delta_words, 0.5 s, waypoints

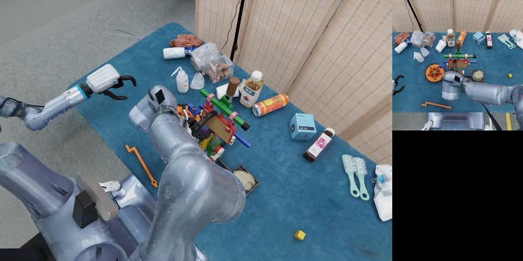R 49 609 349, 86 14 49, -10 99 -11, 80, tips -12 82 134, -21 148 145, -24 79 88, -41 80 80, -57 82 66. L -250 680 521, 66 76 -1, 63 -54 56, 51, tips 2 92 129, 19 133 151, 19 78 80, 37 82 73, 54 83 64. Camera 850, 0 89 46, 100 0 0

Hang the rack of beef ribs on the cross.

R left 14 up 5 near 10 tipleft 1 open 16t500498502i500504499r500500500l500500500 L right 0 tipaway 0 close 1t500500501i500500500
